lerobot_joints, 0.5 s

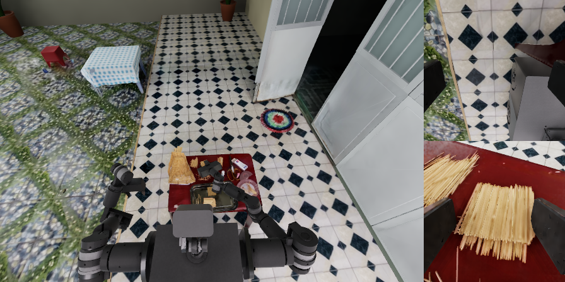R joints 151 -110 -18 19 40 -20 -122, 637 -10 17, 69 33 -64, 43 -90 0, 62. L joints -120 -77 112 -114 -33 135 -39, 372 412 127, -3 -1 -100, 4 -100 1, 86. Camera -92 -48 1234, 62 -2 -79, -3 -100 0
{"right_j1.pos": 151.3, "right_j2.pos": -110.3, "right_j3.pos": -17.6, "right_j4.pos": 19.2, "right_j5.pos": 39.9, "right_j6.pos": -20.2, "right_j7.pos": -122.1, "right_grip.pos": 72, "left_j1.pos": -119.8, "left_j2.pos": -77.0, "left_j3.pos": 111.7, "left_j4.pos": -113.6, "left_j5.pos": -32.7, "left_j6.pos": 135.2, "left_j7.pos": -39.5, "left_grip.pos": 100}

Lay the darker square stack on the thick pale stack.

{"right_j1.pos": 152.6, "right_j2.pos": -107.5, "right_j3.pos": -14.8, "right_j4.pos": 25.6, "right_j5.pos": 35.3, "right_j6.pos": -23.5, "right_j7.pos": -119.6, "right_grip.pos": 51, "left_j1.pos": -119.8, "left_j2.pos": -77.0, "left_j3.pos": 111.7, "left_j4.pos": -113.6, "left_j5.pos": -32.7, "left_j6.pos": 135.2, "left_j7.pos": -39.5, "left_grip.pos": 100}
